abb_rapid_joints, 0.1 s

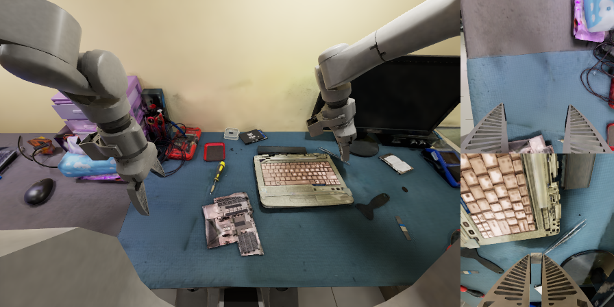R joints 43 -31 -146 -94 36 -56 55, 356 -398 67, -6 -45 -89, 99 -14 0, 20. L joints -76 60 157 -146 132 -53 38, 171 245 116, 0 0 -100, 100 -9 0, 114. Base. Head 0 44. Camera -119 24 571, 70 0 -72, 0 -100 -1
T_ROB_R: MoveAbsJ [43.1,-31.3,-145.5,-94.2,35.6,-55.9,54.8], vmax, fine, tool0;
T_ROB_R: g_MoveTo 19.9;
T_ROB_L: MoveAbsJ [-75.9,60.4,157.3,-146.2,132.3,-52.9,38.0], vmax, fine, tool0;
T_ROB_L: g_MoveTo 114.3;
Set_base [0.0,0.0,0.0];
Set_head [0.0,44.4];

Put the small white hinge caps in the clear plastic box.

T_ROB_R: MoveAbsJ [43.1,-28.8,-144.7,-95.6,34.3,-54.4,54.4], vmax, fine, tool0;
T_ROB_R: g_MoveTo 15.9;
T_ROB_L: g_MoveTo 115.3;
Set_base [-0.2,0.1,0.0];
Set_head [0.0,44.3];
